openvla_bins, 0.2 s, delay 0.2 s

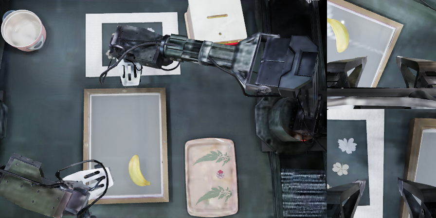R -95 -115 781, -3 15 99, 5 99 -15, 53. L -189 178 671, -4 14 99, -93 35 -9, 58. Camera 810, 4 -14 -99

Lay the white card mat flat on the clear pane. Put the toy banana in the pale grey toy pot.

128 126 138 128 129 128 217 149 127 133 128 129 126 236
